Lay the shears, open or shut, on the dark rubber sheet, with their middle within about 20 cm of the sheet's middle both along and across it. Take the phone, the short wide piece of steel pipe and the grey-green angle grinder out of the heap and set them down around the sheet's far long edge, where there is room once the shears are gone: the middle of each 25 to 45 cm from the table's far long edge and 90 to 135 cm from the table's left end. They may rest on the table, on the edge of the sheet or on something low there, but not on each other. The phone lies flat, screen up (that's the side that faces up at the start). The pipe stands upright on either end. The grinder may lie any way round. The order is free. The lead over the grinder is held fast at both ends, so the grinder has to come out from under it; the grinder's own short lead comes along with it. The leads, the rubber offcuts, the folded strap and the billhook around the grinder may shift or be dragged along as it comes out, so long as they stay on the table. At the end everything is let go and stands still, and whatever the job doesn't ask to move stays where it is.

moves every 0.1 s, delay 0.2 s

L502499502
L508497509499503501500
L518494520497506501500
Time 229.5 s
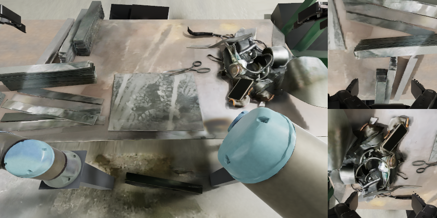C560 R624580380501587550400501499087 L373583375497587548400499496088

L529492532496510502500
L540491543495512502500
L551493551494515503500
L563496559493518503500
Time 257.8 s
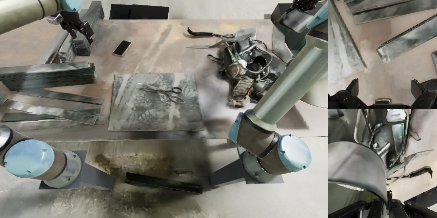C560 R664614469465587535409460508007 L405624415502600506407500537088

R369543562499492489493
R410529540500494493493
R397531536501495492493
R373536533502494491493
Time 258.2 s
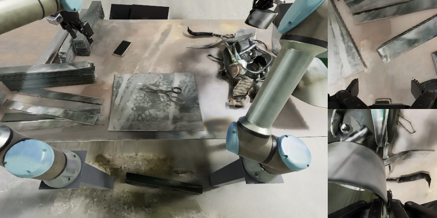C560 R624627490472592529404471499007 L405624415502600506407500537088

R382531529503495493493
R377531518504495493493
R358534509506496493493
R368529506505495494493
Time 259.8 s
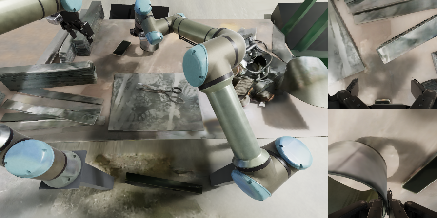C560 R462662477481585550403492477007 L405624415502600506407500537088

R500504500
R500503500
hold
hold
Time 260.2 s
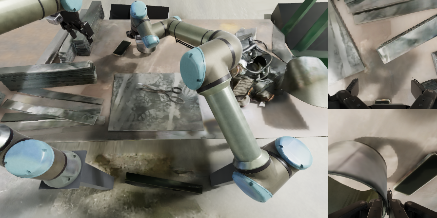C560 R458663475481584551403492477007 L405624415502600506407500537088

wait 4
R500506500
R500517501
R500522501
R501516500
R501506499
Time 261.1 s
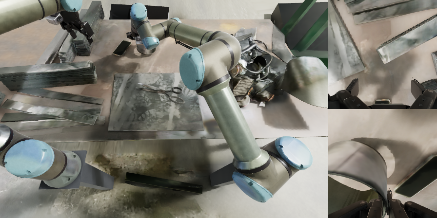C560 R458667476481584551403492477007 L405624415502600506407500537088

hold
hold
hold
hold
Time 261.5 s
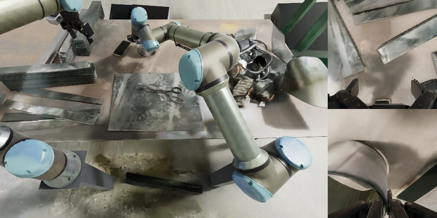C560 R458670475481584551403492477007 L405624415502600506407500537088

hold
R500498501
R500498501
R500498501
hold
R500499500500499500540
R500499500500499500540
R500499500500500500540
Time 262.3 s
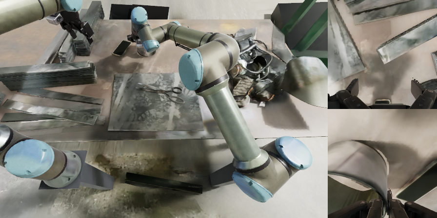C560 R458670475481584551403492477007 L405624415502600506407500537088

R500503499499500500540
R500503499499500500540
R500503499499500500540
R501502500500500499530
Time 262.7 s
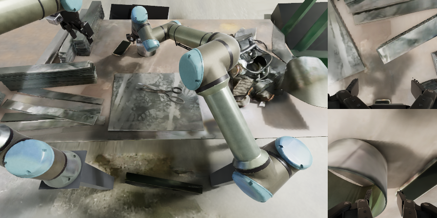C560 R458669475481584551403492477050 L405624415502600506407500537088

R501502500500500499518
R500501500500500500505
hold
hold
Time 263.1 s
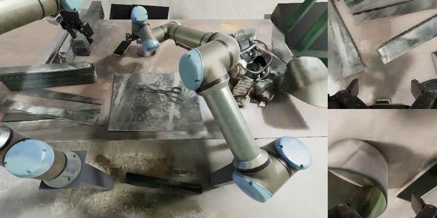C560 R459669475481584551403492477087 L405624415502600506407500537088

hold
hold
R500481501
R499445501
R500427500
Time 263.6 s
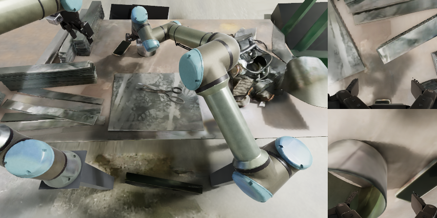C560 R459669475481584550403492477087 L405624415502600506407500537088

R500447500
R500482500
R499497501
hold
